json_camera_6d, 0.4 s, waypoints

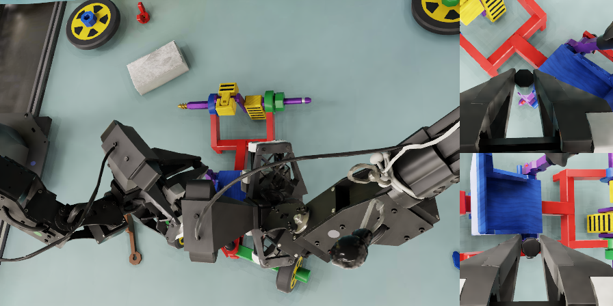R 31 51 637, -27 -12 96, -4 -99 -13, 13. L -51 24 670, 69 -32 64, 65 67 -37, 13. Camera 707, -27 -36 -89
{"right": {"position": [0.031, 0.051, 0.637], "rotation": [-0.962, 0.075, -0.261, -0.040, -0.990, -0.135], "gripper": 0.013}, "left": {"position": [-0.051, 0.024, 0.670], "rotation": [0.312, -0.673, -0.671, 0.648, 0.667, -0.367], "gripper": 0.013}}

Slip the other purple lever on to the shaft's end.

{"right": {"position": [0.031, 0.051, 0.637], "rotation": [-0.962, 0.076, -0.262, -0.041, -0.990, -0.134], "gripper": 0.000}, "left": {"position": [-0.050, 0.025, 0.668], "rotation": [0.310, -0.650, -0.694, 0.649, 0.678, -0.345], "gripper": 0.000}}
